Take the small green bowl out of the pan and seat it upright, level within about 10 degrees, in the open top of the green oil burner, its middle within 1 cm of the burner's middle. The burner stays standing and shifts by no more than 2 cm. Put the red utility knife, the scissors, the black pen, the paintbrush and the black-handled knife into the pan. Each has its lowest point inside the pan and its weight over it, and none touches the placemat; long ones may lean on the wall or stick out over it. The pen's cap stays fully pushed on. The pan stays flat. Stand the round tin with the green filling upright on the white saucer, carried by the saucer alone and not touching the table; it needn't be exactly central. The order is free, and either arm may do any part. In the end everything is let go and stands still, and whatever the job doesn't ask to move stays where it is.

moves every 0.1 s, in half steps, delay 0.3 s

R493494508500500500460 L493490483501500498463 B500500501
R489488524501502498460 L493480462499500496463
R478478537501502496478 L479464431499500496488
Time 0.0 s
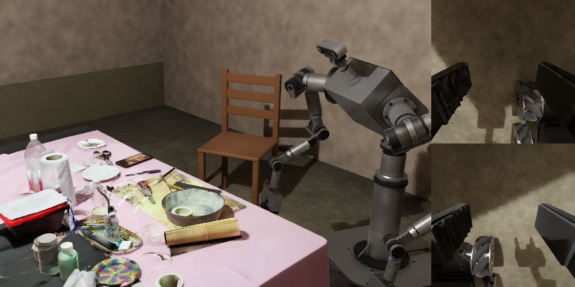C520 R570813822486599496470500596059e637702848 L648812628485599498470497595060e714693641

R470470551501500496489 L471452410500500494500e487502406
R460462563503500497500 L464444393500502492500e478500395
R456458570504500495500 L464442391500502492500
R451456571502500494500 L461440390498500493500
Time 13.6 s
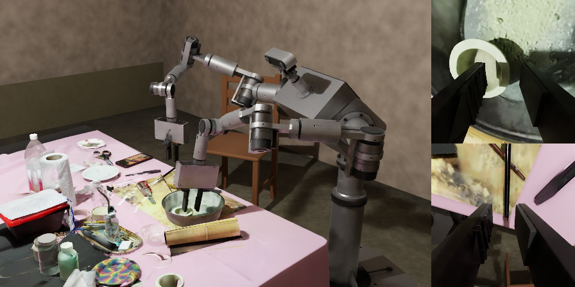C520 R457697748499600500413499548025e472603814 L479705646483598494591518536037e534603601

hold
hold
L500500500500500500464
L500500500500500500464
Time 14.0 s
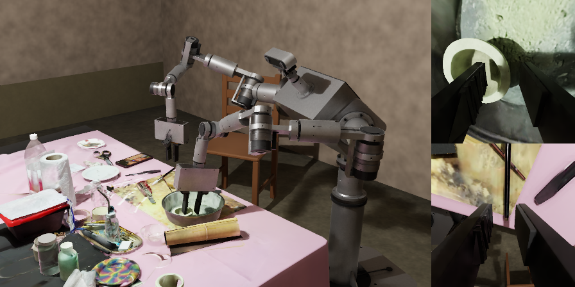C520 R457697748499600500413499548025e472603814 L479706645483598494591518536037e534604601

L500500500500500500488
L500500500500500500488
L500500500500500500488
hold
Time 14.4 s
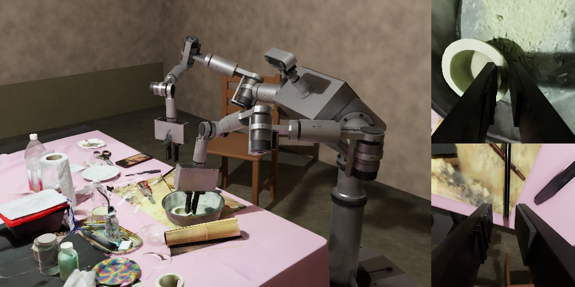C520 R457697748499600500413499548025e472603814 L479706645483598494591518536013e534603601

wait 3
L500480500
L498460499
L498430495
L500408489
L500420461500498500490
L504440435500496500490
L504454405502494501490
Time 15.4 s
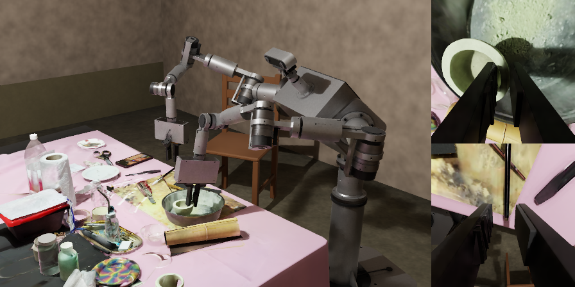C520 R457697748499600500413499548025e472603814 L480693644483598493592518536013e536598597

L507466387502494501490e533458414
L509472377500492500490e536464413
L507472376500492500490
L508478379500494500490
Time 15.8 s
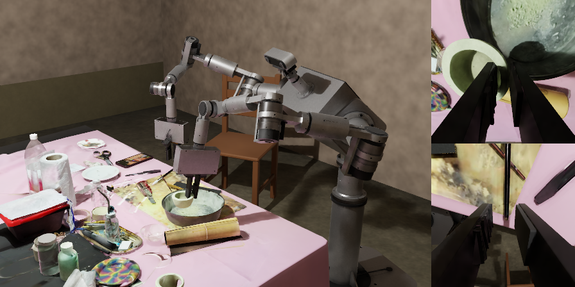C520 R457697748499600500413499548025e472603814 L481682622484598493590517540013e542589581

L510482380500494500490
L510484380500492500490
L509486377500492500490
L509488377500492500490
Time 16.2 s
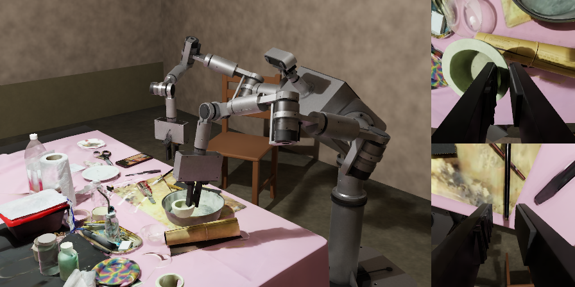C520 R457697748499600500413499548025e472603814 L483677596484598492588517544013e551585563

L511492378500492500490
L511496378502492501490
L511496378502492501490
L511500378500492500490
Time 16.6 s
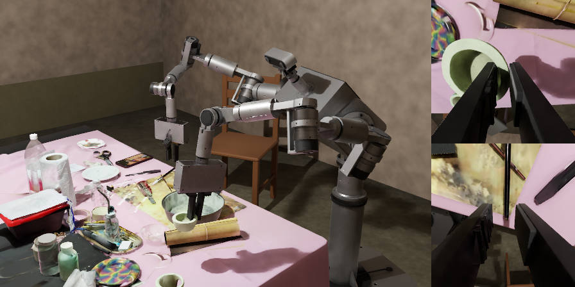C520 R457697748499600500413499548025e472603814 L485675570485598492586517548013e559587549

L510504380500494500490
L509506383500494500490
L510508386500492500490
L509506411500494500490e515522473
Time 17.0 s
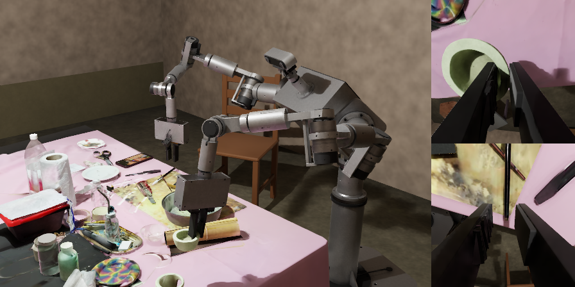C520 R457697748499600500413499548025e472603814 L487675543485598491583518552013e566590538

L507504438500496500490
L503504469
L501502492
hold
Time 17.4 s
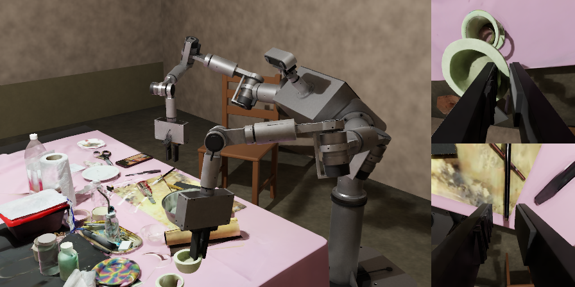C520 R457697747499600500412499548025e472603813 L488676526485598490581518555013e569594534

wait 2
L486512509
L472524517
L450532528
L433536538
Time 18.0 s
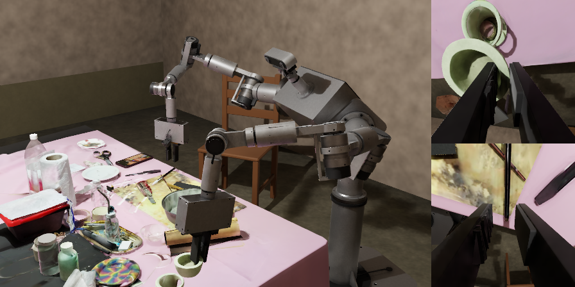C520 R457697747499600500412499548025e472603813 L487678526485598490581518556013e566595536

L456542526
L480544514
L494534504
L500526500
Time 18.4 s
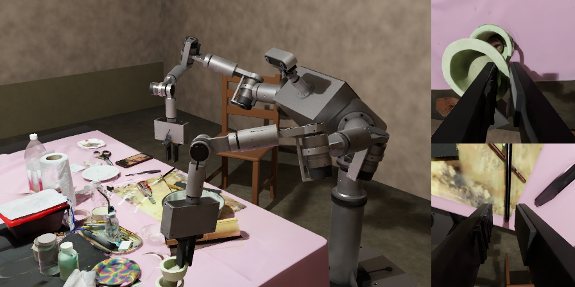C520 R457697747499600500412499548025e472603813 L476685532485598490581518555013e559598540

L502514501e498496506
Le498492506
hold
hold
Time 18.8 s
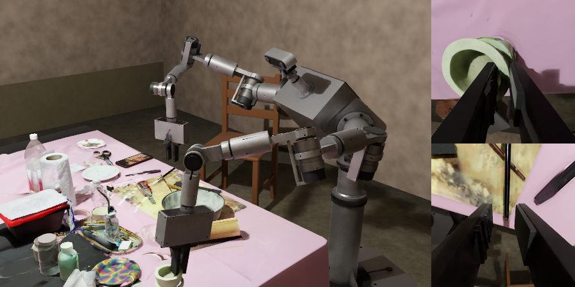C520 R457697748499600500413499548025e472603814 L475691533485598491581518556013e555600542

hold
L500500500
L500504500
hold
L500502500
L500504500
L500500500
L500500500
hold
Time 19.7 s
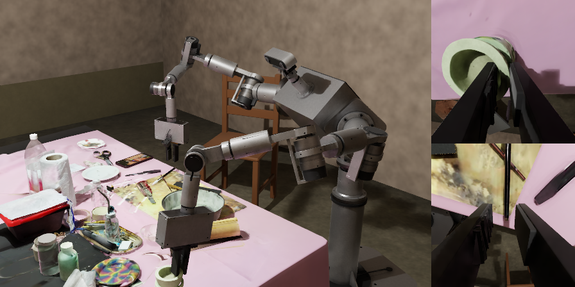C520 R457697748499600500413499548025e472603813 L475691533485598490581518555013e555600543

L500498500
L500496500
hold
R500514500 L500498500500500500517
R497528501 L502498501500500500517
R498508506 L502482501500500500505
R497482507501498498500 L500466500
R496484500 L509444505
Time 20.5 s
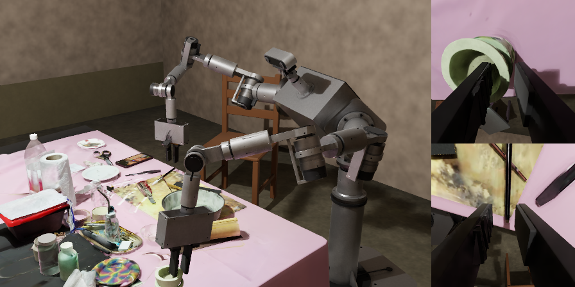C520 R457700748499600500413499548025e472603813 L476691533486598490581517556030e556599543

R499496497 L516424508
L537430516
L555444523
L554462521
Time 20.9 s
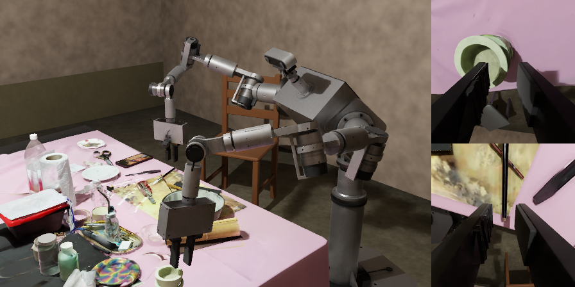C520 R456698748500600501412500548025e472604814 L479678534486598490582517555030e560594541

L543476517
L522490509
L506498502
hold
